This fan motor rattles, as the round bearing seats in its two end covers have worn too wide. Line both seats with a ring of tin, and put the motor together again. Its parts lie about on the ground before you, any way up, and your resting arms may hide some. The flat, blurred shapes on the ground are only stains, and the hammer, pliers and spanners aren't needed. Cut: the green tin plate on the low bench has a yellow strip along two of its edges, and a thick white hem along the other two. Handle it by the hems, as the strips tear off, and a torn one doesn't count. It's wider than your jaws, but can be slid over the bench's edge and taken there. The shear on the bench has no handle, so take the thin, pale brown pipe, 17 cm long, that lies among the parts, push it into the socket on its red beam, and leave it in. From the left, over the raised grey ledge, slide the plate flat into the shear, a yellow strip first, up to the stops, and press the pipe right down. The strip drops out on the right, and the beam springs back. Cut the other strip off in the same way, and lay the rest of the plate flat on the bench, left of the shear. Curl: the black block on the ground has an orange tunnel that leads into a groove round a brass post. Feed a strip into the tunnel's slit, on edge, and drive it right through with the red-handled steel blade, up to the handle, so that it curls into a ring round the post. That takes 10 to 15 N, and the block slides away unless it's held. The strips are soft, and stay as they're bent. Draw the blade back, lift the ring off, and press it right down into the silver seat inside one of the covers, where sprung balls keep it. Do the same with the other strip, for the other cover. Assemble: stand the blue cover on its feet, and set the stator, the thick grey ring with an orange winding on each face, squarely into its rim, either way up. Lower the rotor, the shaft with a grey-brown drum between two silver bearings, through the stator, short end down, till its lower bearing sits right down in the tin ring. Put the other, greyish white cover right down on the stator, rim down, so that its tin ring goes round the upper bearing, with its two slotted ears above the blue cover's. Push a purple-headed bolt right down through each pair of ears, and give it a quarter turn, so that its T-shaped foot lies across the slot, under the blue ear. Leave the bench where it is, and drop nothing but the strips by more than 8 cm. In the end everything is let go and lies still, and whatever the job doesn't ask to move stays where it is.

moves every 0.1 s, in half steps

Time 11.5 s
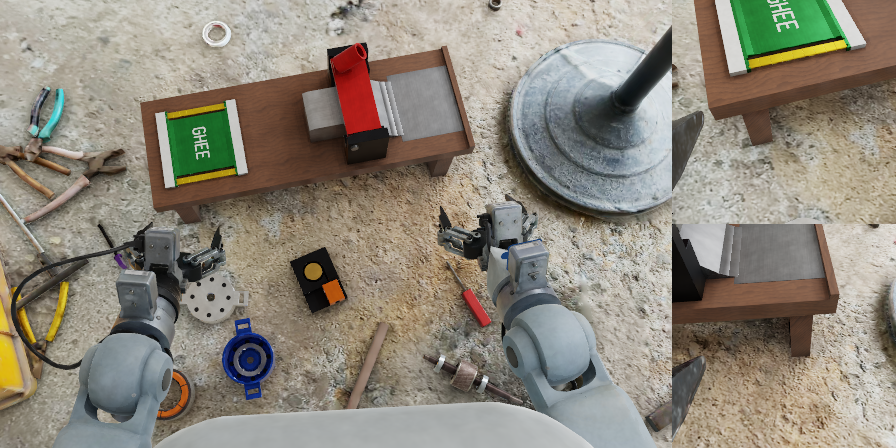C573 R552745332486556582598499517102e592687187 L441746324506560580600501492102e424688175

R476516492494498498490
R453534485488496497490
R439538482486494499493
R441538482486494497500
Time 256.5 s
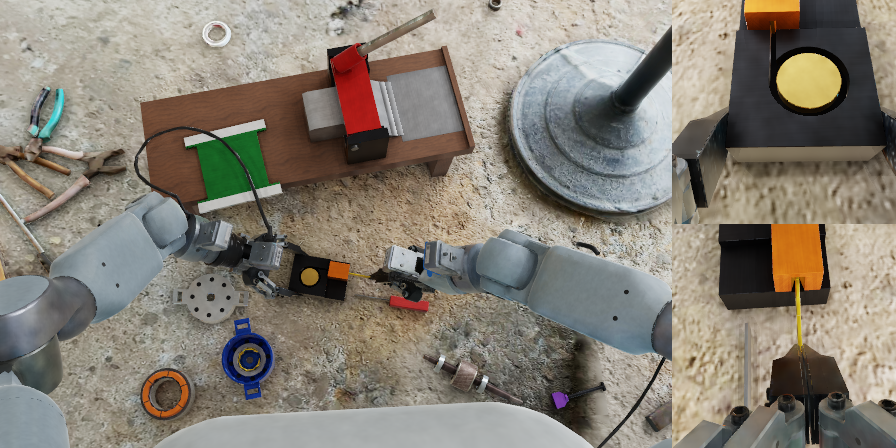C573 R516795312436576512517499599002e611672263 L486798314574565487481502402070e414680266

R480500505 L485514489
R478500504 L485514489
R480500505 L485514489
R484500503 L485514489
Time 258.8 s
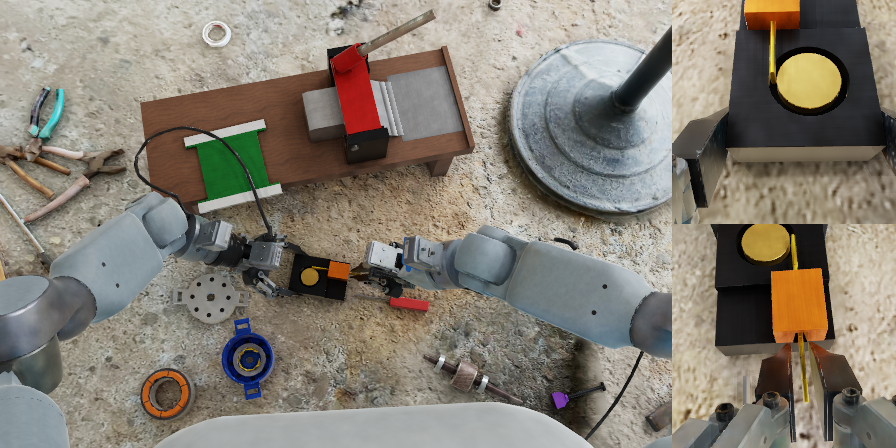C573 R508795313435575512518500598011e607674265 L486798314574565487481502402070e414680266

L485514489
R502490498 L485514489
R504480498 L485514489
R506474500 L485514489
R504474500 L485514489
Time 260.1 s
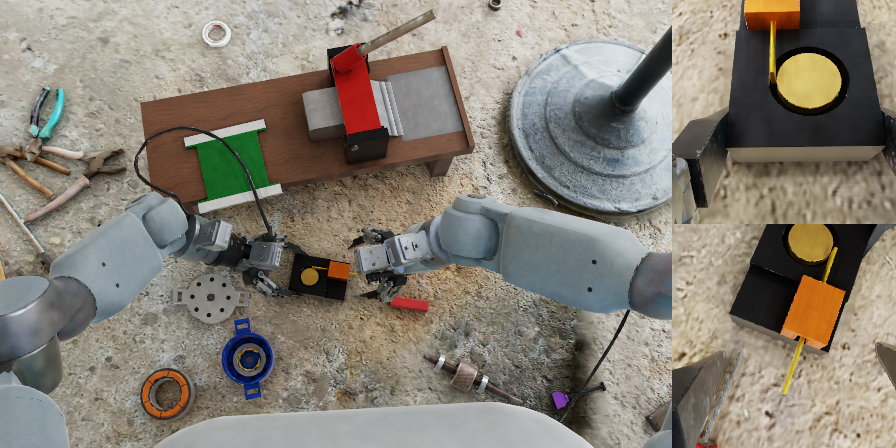C573 R509790314446584499473484595083e605667276 L486798314574565487481502402070e414680266

R496498502513466489500 L485514489
R500500502513468487500 L485514489
R498500498511468487500 L485514489
R494496498511466489500e480494521 L485514489
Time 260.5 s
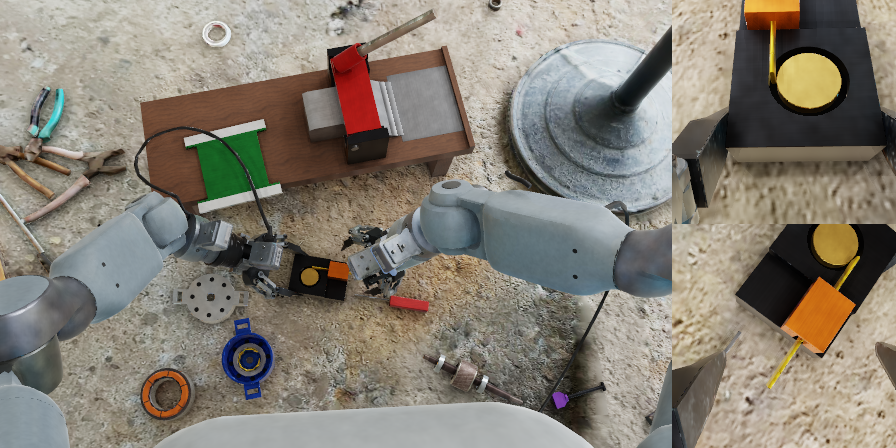C573 R508789314455589495449480584083e600664282 L486798314574565487481502402070e414680266

R496496498513466489500e481494519 L485514489
R496498500513468489500 L485514489
R494498498511466489500 L485514489
R496498498511466487500 L485514489
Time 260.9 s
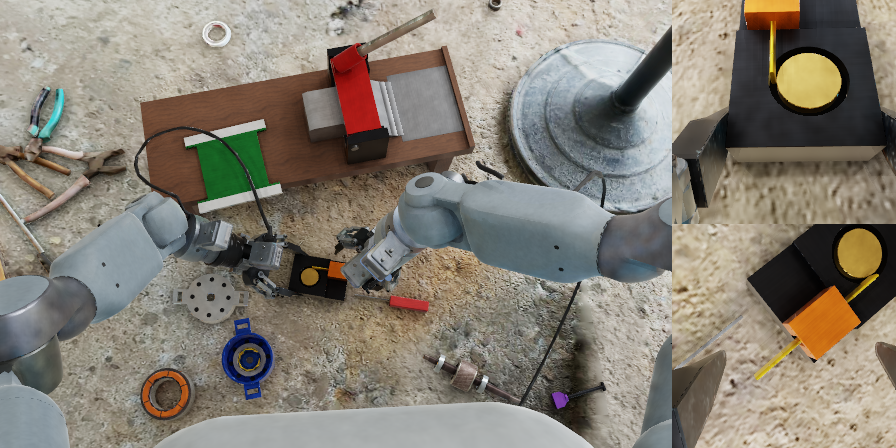C573 R508789315465593494429478567083e596663286 L486798314574565487481502402070e414680266

R498498498513468487500 L485514489
R496498496513468489500 L485514489
R496500496511466489500 L485514489
R496500498511466487500 L485514489
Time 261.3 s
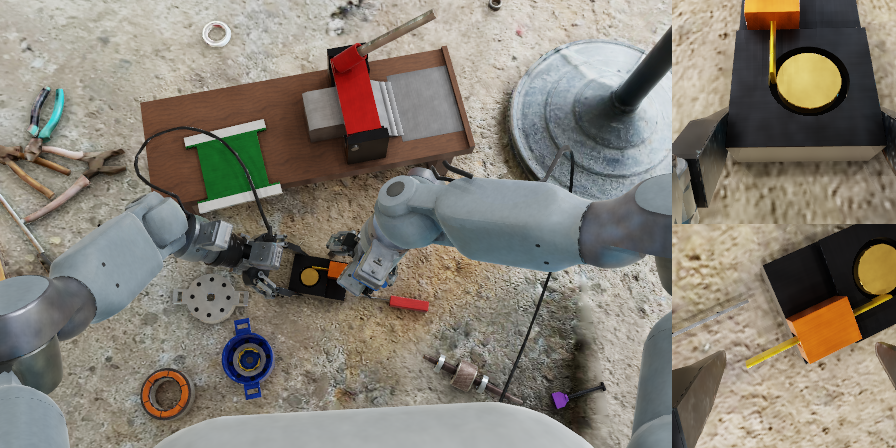C573 R507789315475597495414480546083e591660291 L486798314574565487481502402070e414680266

R498498500511466487500 L485514489
R498498496511466489500 L485514489
R498500498513468489500 L485514489
R498500496511468487500 L485514489
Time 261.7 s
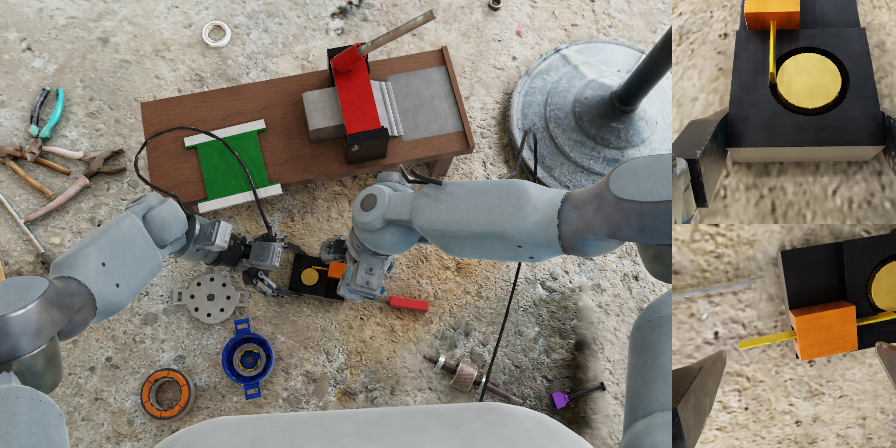C573 R506788316485599499404485522083e585658295 L486798314574565487481502402070e414680266

R498498494507480492500 L485514489
R500498498502494498500e500504498 L485514489
R504502498e504506494 L485514489
R502502496 L485514489
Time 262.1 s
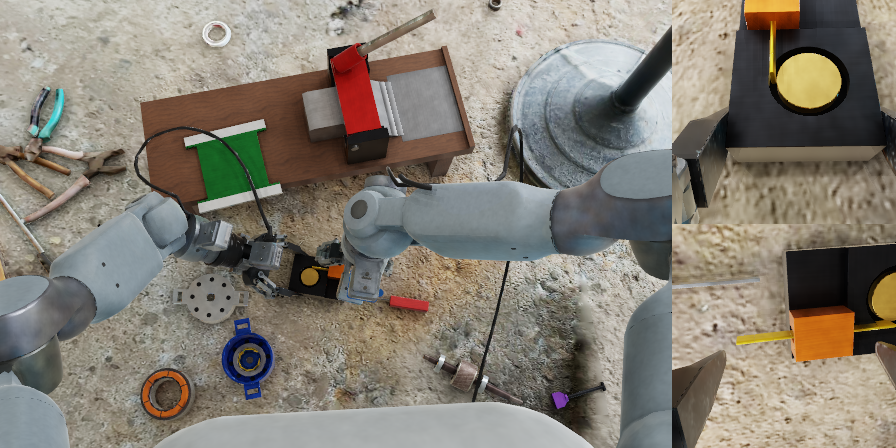C573 R506788316487599501402487517083e583657296 L486798314574565487481502402070e414680266

R502502496 L485514489
R502502496 L485514489
R502502498 L485514489
R502502498 L485514489
L485514489
L485514489
L485514489
R502516498 L485514489
R500528498500496500500 L485514489
R500532498 L485514489
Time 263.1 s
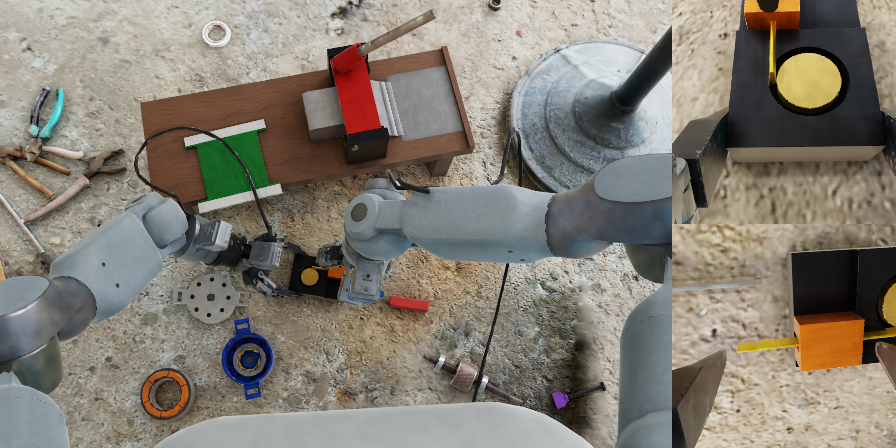C573 R506791315486599500402487515083e583659296 L486798314574565487481502402070e414680266

R500518498 L485514489
R502506500 L485514489
L485514489
R498498500500500500488 L485514489
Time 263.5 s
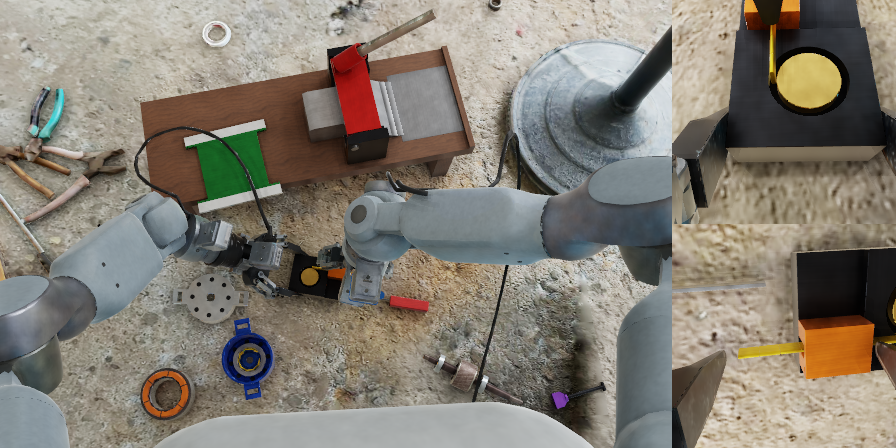C573 R506793316487599500402487515081e582660295 L486798314574565487481502402070e414680266

R496496500500500500488 L485514489
R494494500500500502484 L485514489
R492494499500500504490 L485514489
R492494501500500504480 L485514489
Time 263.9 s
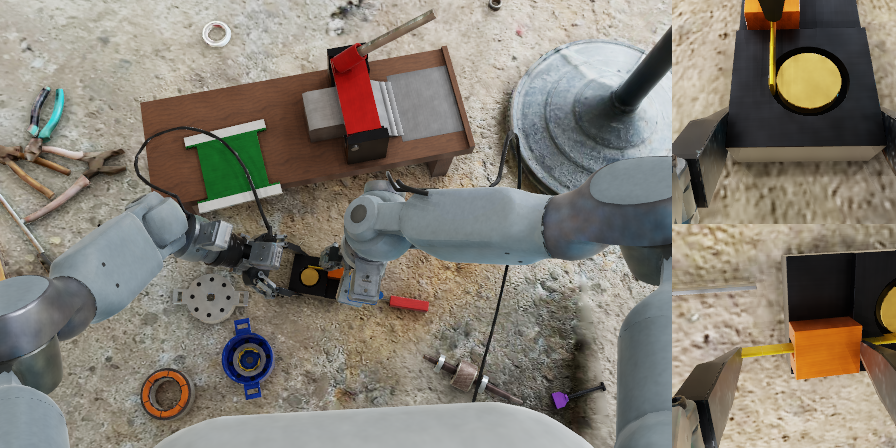C573 R505792315485599500402485515063e582660295 L486798314574565487481502402070e413680266

R494496502502500504484 L485514489
R494496502502500504483 L485514489
R496498502500500504488 L485514489
R496498502502500506485 L485514489
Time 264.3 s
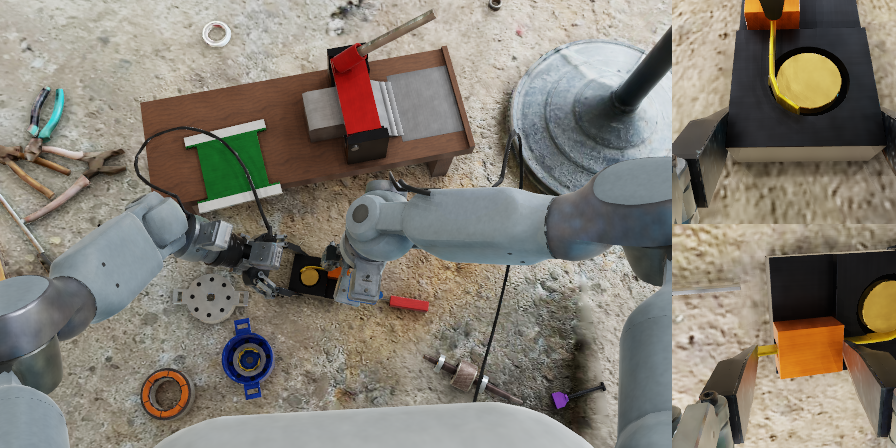C573 R502791316481598501403481515046e583660295 L486798314574565487481502402070e413680266

R496500502502502506489 L485514489
R496500500501502508486 L485514489
R496500502501502508490 L485514489
R500500500500500504483 L485514489
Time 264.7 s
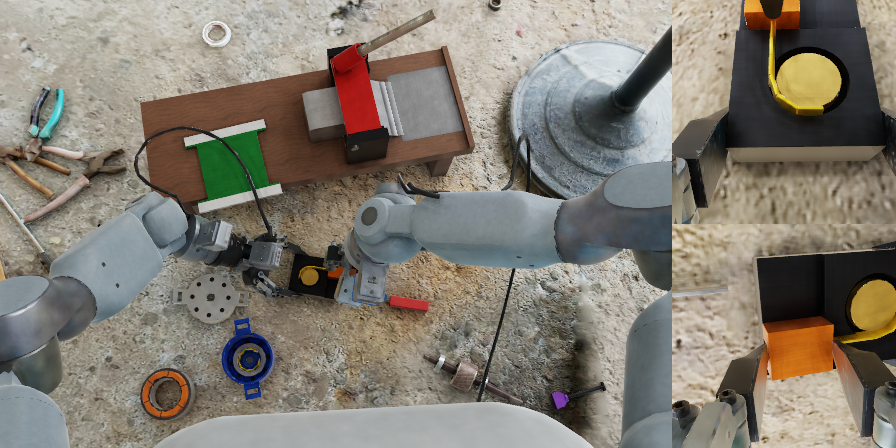C573 R501791316476597502404476516037e585660294 L486798314574565487481502402070e413680266

R500500500500500502483 L485514489
R500500500500500500483 L485514489
L485514489
L485514489
L485514489
L485514489
L485514489
L485514489
L485514489
L485514489
L485514489
L485514489
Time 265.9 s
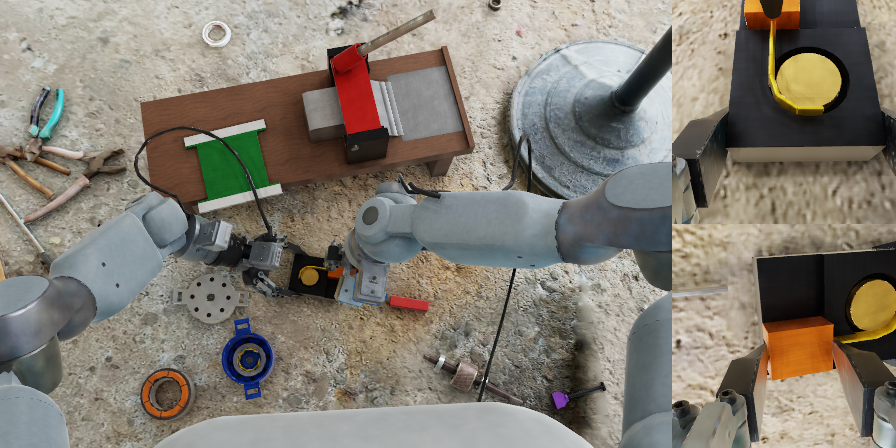C573 R501791316476597502404476516037e585660294 L486798314574565487481502402070e413680266

R500500500500500500514 L485514489
R500500500500500500513 L485514489
R500500500500500502511 L485514489
L485514489
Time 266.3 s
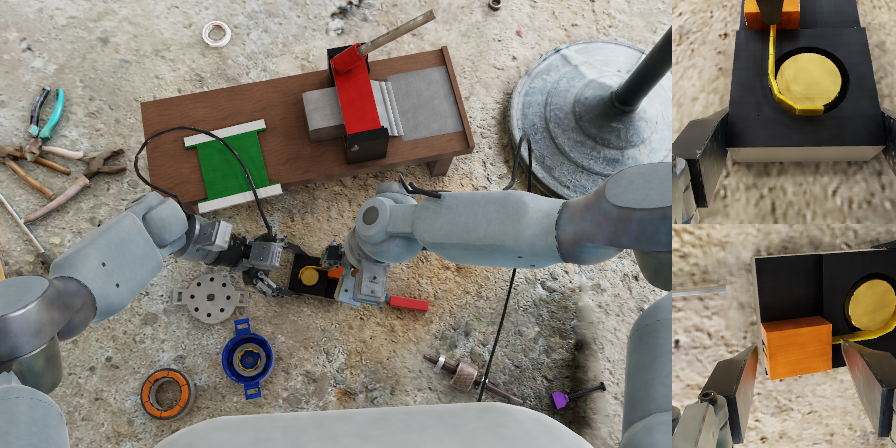C573 R501791316475597502404475516048e586660294 L486798314574565487481502402070e413680266

L485514489
L485514489
L485514489
R504476496498506502500 L485514489
R506452496494512506500 L485514489
R510462497489520511500 L485514489
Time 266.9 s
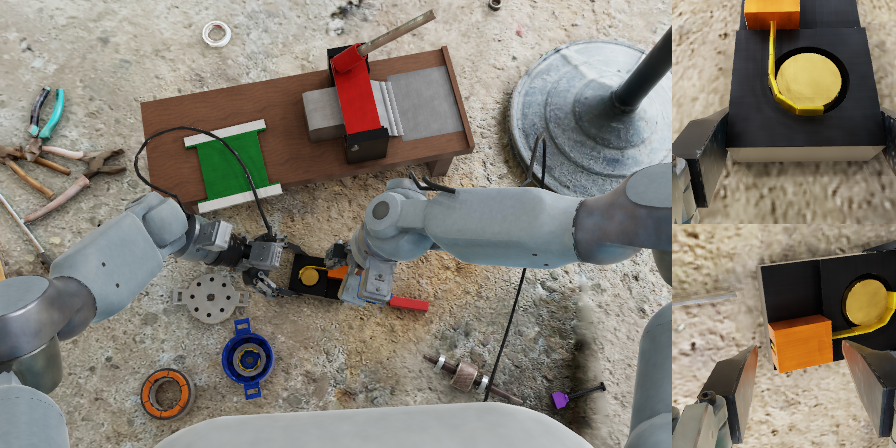C573 R503786315472596500406473523049e591658293 L486798314574565487481502402070e413680266

R514486497487526515500 L485514489
R521502489483528515500 L485514489
R521502489483528515500 L485514489
R523502494483528515500 L485514489
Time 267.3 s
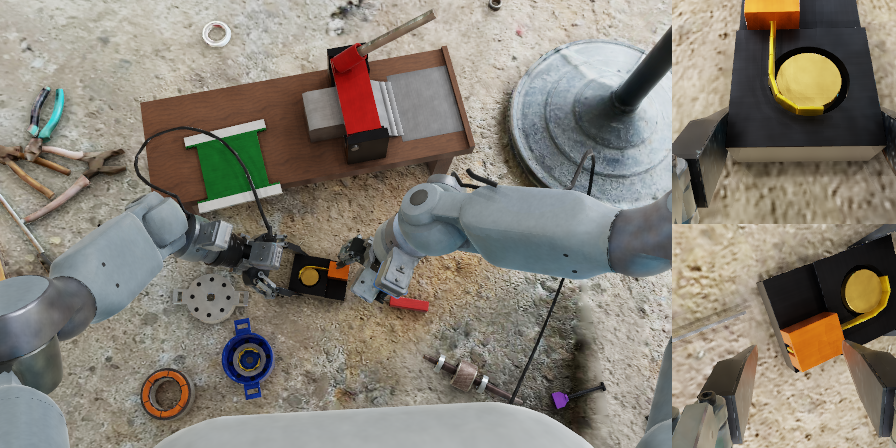C573 R507786313461592495417467545049e599658287 L486798314574565487481502402070e413680266

R523502492483528515500 L485514489
R523504492483530515495 L485514489
R523504492483530515495 L485514489
R525504492483528513500 L485514489
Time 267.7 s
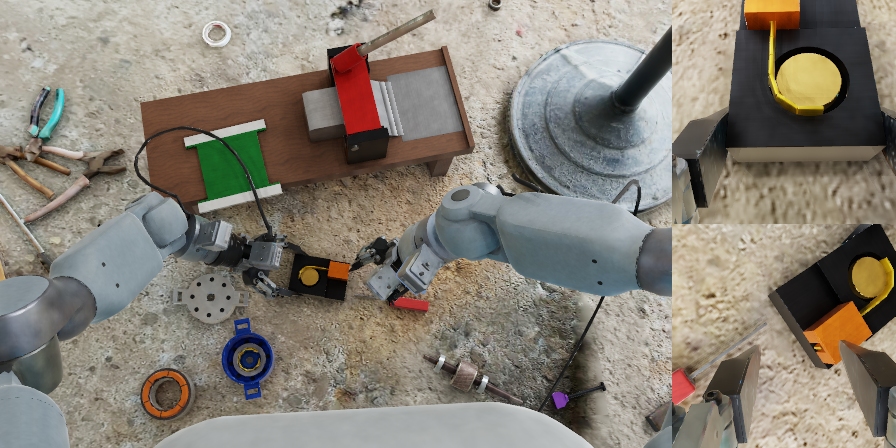C573 R511786310450586493432466565045e606660281 L486798314574565487481502402070e413680266

R525502492483528515500 L485514489
R523502494485530515500e529514460 L485514489
R525506492483530513500 L485514489
R521504489483528515500 L485514489
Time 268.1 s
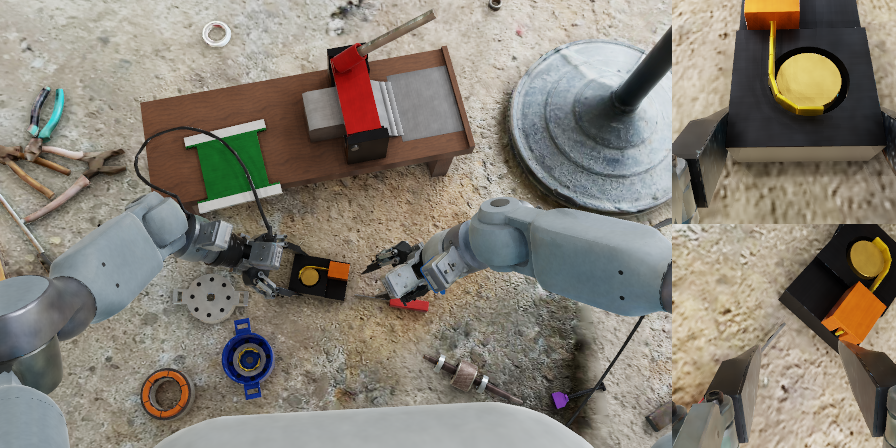C573 R516787308439579494452469582045e611662273 L486798314574565487481502402070e413680266

R523504494483528515500 L485514489
R527504492483530515500 L485514489
R527504492483530515500 L485514489
R527506490483528513500 L485514489
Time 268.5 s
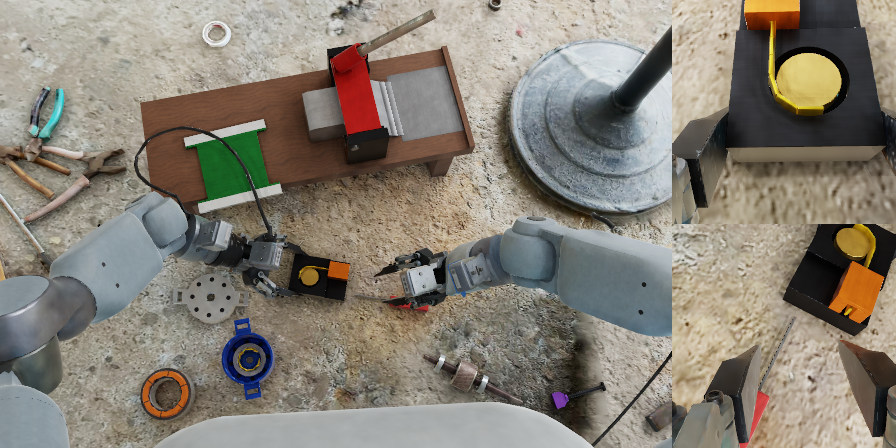C573 R520787306429571498474476594045e615664267 L486798314574565487481502402070e413680266

R525506492483528513500 L485514489
R523504492483528515500 L485514489
R525506490483528515500 L485514489
R518506495491518507500 L485514489
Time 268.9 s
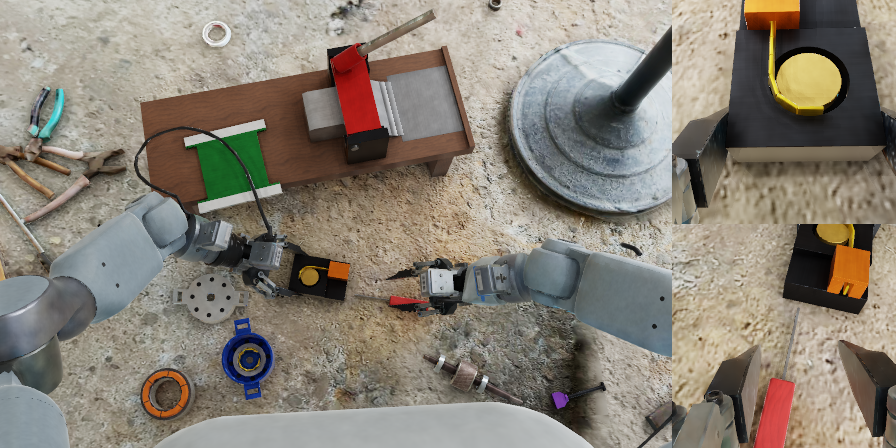C573 R524788304423563505494486599045e618665261 L486798314574565487481502402070e413680266

R516506495492514505500 L485514489
R512498497489518509500 L485514489
R517504493489518507500 L485514489
R517504493489516507500 L485514489
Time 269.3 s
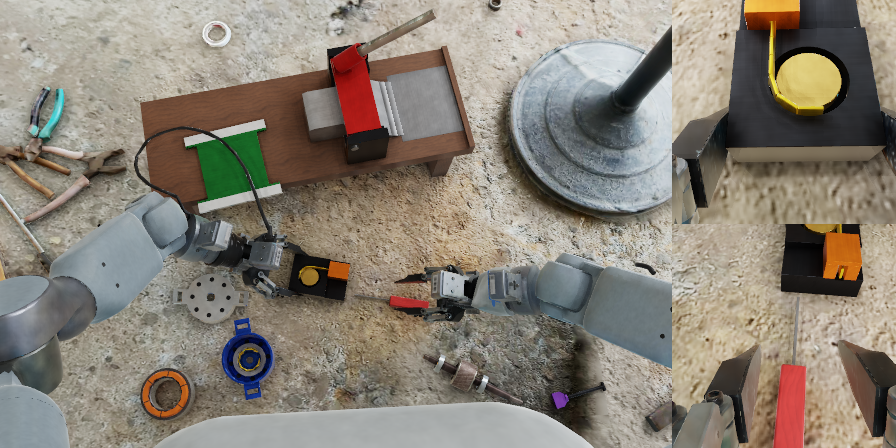C573 R527788302420559510507493600045e619666258 L486798314574565487481502402070e413680266

R512502495489516509500e504512472 L485514489
R516504495489518509500e506512470 L485514489
R512502497494514506500 L485514489
R508502497 L485514489
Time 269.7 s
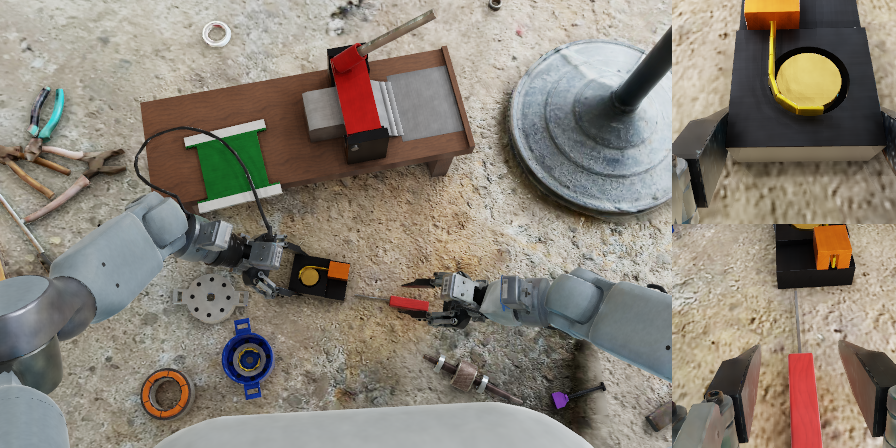C573 R529788301419556514517499599045e620668254 L486798314574565487481502402070e413680266

L485514489
L485514489
L485514489
L485514489
L485514489
L485514489
L485514489
R500516502 L485514489
R500532502 L485514489
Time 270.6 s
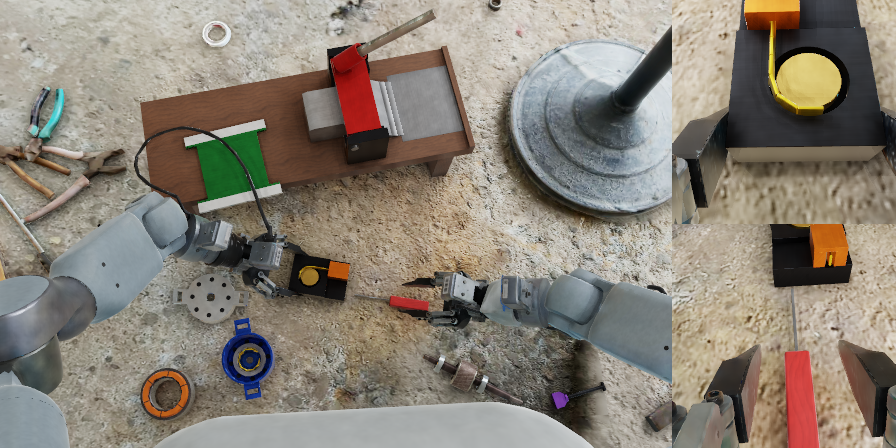C573 R529790302418556515517499598045e619669254 L486798314574565487481502402070e413680266

R500538498 L485514489
R502534498 L485514489
R502528498 L485514489
R500516498 L485514489
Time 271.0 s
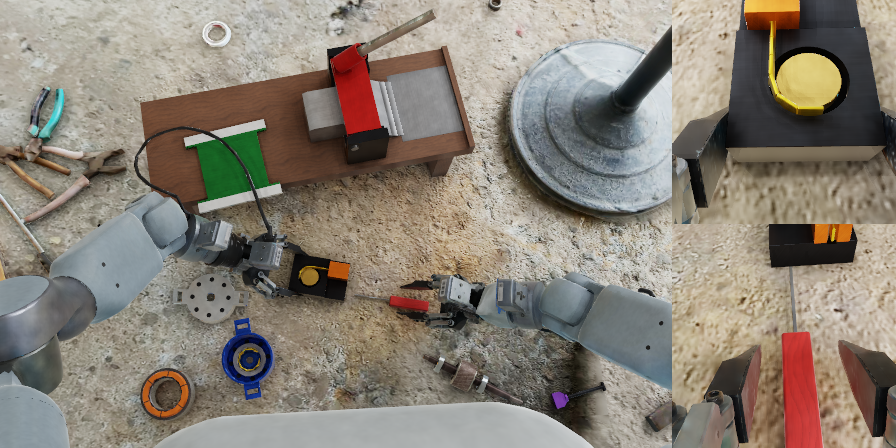C573 R529796302418556515518499598045e615673255 L486798314574565487481502402070e413680266

R500514496 L485514489
R500514498e489518489 L485514489
R500516496e487520487 L485514489
R500516502 L485514489
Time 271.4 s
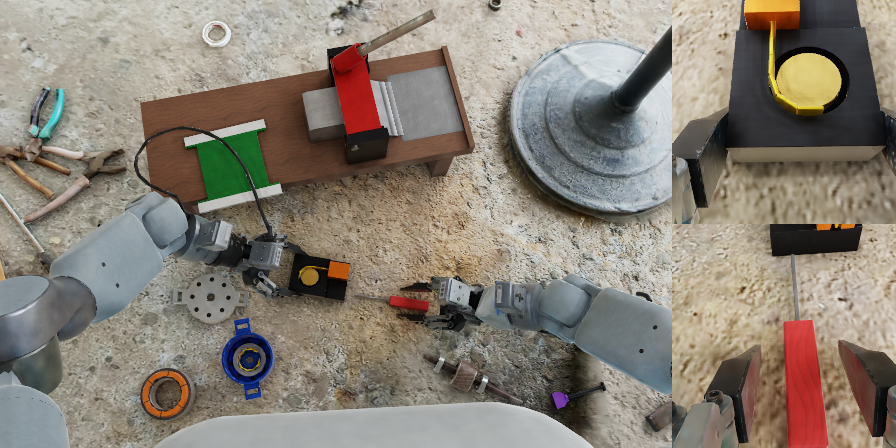C573 R529798302418556515518499598045e613675253 L486798314574565487481502402070e413680266

R500516500 L485514489
R500512500 L485514489
R500506498 L485514489
L485514489
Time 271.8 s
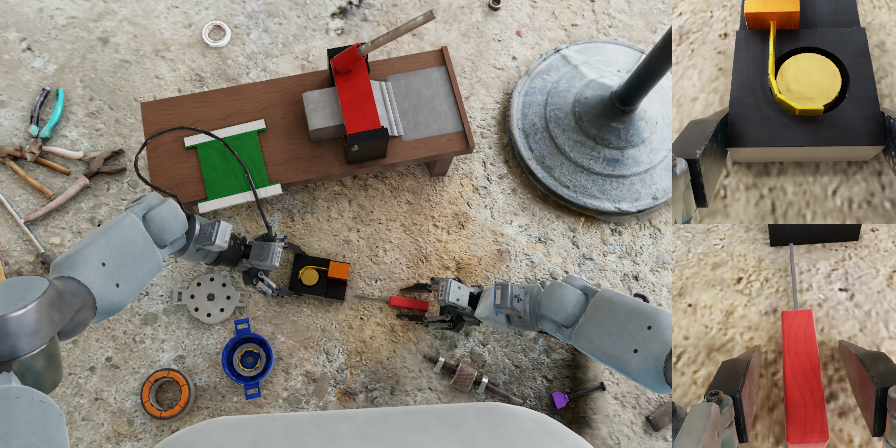C573 R529800302419556515518499598045e611677253 L486798314574565487481502402070e413680266

R498500500500498502460 L485514489
R498500500500498500460 L485514489
R500502502500500500467 L485514489
R500500502500500500483 L485514489
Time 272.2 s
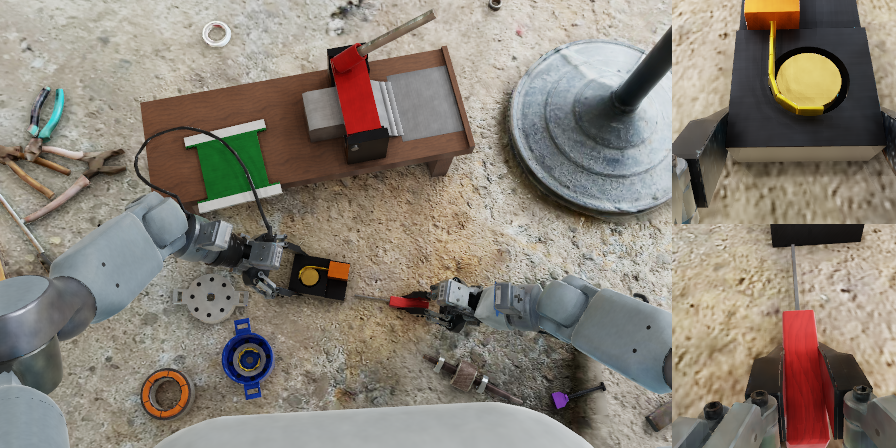C573 R529800301418556514517500599018e612676253 L486798314574565487481502402070e413680266

R500500502500500500483 L485514489
R498500500500500500483 L485514489
L485514489
L485514489
L485514489
L485514489
L485514489
L485514489
L485514489
L485514489
R499462512 L485514489
R498424522 L485514489
R496406550 L485514489
R488408561 L485514489
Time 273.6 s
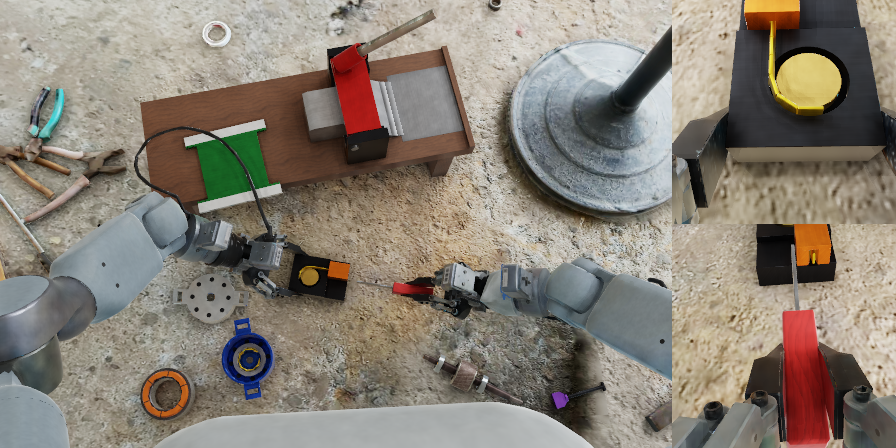C573 R529787307419556514517500598018e618670254 L486798314574565487481502402070e413680266

R489444543 L485514489
R497480518 L485514489
L485514489
L485514489
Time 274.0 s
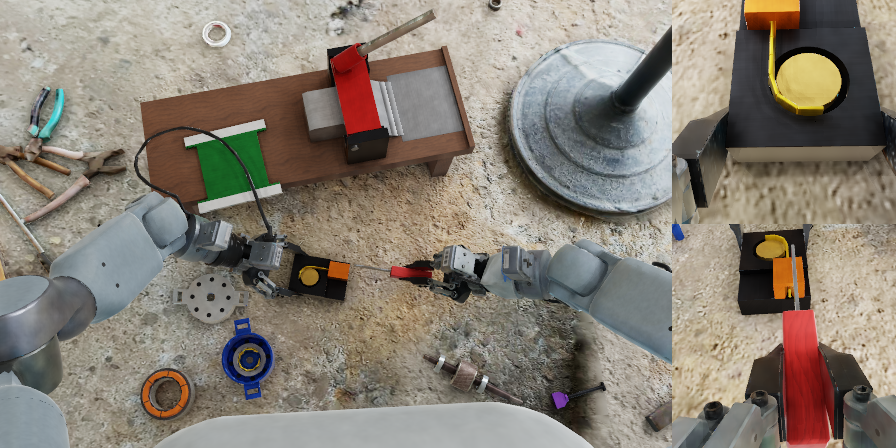C573 R529782311418556515517500599018e619667255 L486798314574565487481502402070e413680266

L485514489
L485514489
L485514489
L485514489
R500520498 L485514489
R500536496 L485514489
R502540494 L485514489
R506534496 L485514489
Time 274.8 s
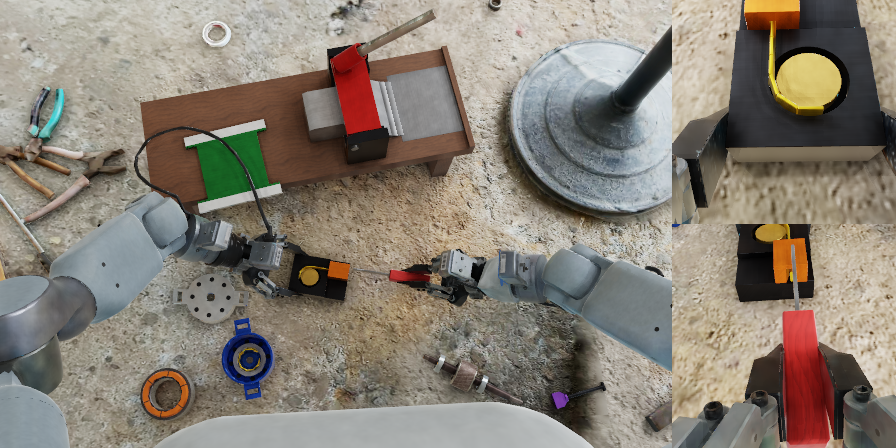C573 R528788311418555515517499599018e616671256 L486798314574565487481502402070e413680266

R504528498 L485514489
R502522496 L485514489
R502516496 L485514489
R500514498 L485514489
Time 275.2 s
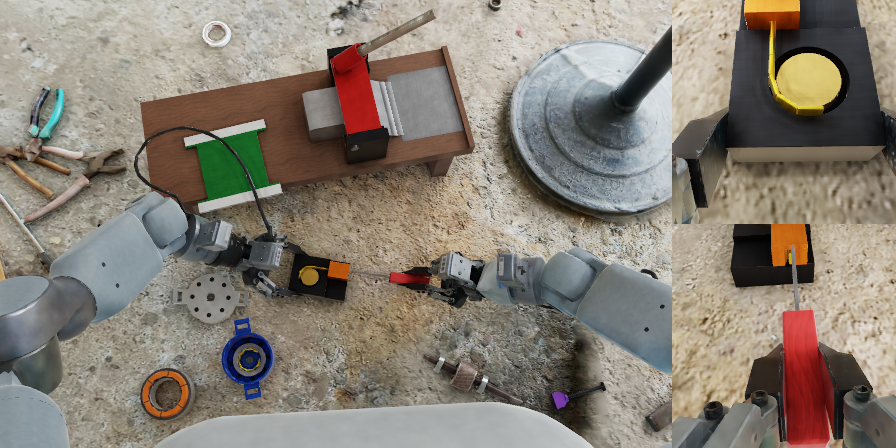C573 R529792311418556515517499598018e614673256 L486798314574565487481502402070e413680266

R496514498 L485514489
R492514497e489516491 L485514489
R492514497e489516489 L485514489
R496508502 L485514489
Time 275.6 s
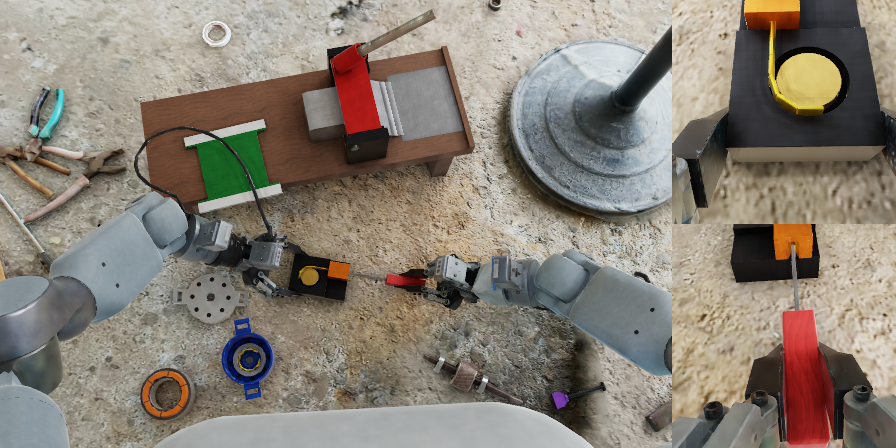C573 R527794310418555514517500599018e612676255 L486798314574565487481502402070e413680266

L485514489
L485514489
L485514489
L485514489
L485514489
L485514489
L485514489
L485514489
L485514489
R496498500 L485514489
R492498501 L485514489
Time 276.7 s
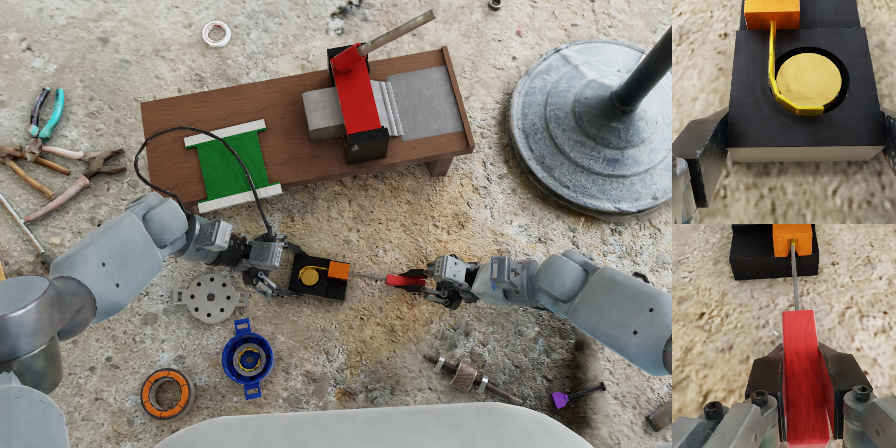C573 R527795310418556514517500599018e611676255 L486798314574565487481502402070e413680266

R488496501 L485514489
R488496503 L485514489
R488494503 L485514489
R484494503 L485514489
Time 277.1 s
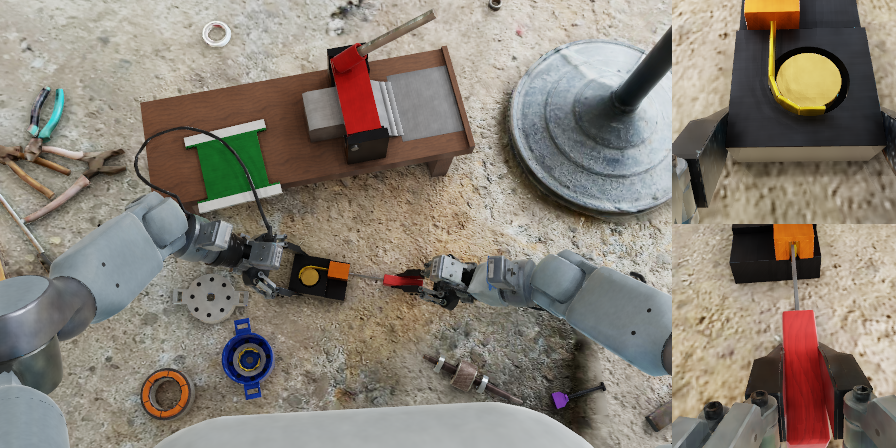C573 R526795310419556514517500598018e611676255 L486798314574565487481502402070e413680266

R480492503 L485514489
R478490502 L485514489
R478490502 L485514489
R476492502e494508494 L485514489
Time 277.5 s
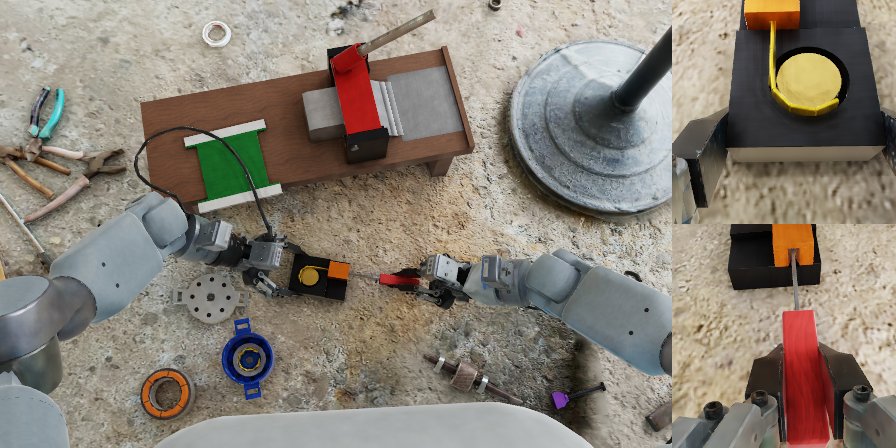C573 R524795311419557515518500598018e611676255 L486798314574565487481502402070e413680266

R472492502e492510493 L485514489
R470490502 L485514489
R480490501 L485514489
R484490501 L485514489
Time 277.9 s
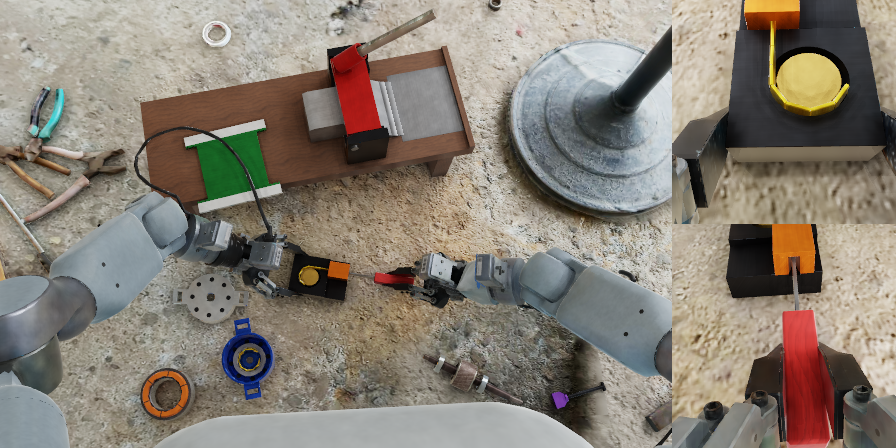C573 R522795311419557515518500598018e610677255 L486798314574565487481502402070e413680266

R484490501 L485514489
R484492501 L485514489
R486492499 L485514489
R488492499 L485514489
R488492499 L485514489
R488492499 L485514489
R488492499 L485514489
R480492501 L485514489
